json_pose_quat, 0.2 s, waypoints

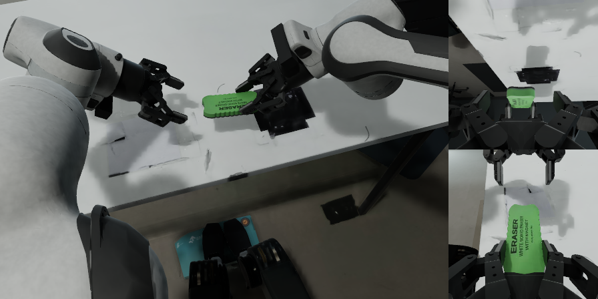R 689 -80 139, 8 76 -65, 99 -11 -1, 47. L 705 58 149, -8 -76 -65, 99 -11 0, 85. Camera 209 86 769, 50 -12 -86, -24 -97 0
{"right": {"position": [0.689, -0.080, 0.139], "rotation": [0.283, -0.677, -0.604, -0.311], "gripper": 0.047}, "left": {"position": [0.705, 0.058, 0.149], "rotation": [0.282, 0.675, 0.606, -0.312], "gripper": 0.085}}

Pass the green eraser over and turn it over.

{"right": {"position": [0.689, -0.079, 0.140], "rotation": [0.280, -0.679, -0.602, -0.312], "gripper": 0.008}, "left": {"position": [0.704, 0.058, 0.150], "rotation": [0.282, 0.675, 0.607, -0.312]}}
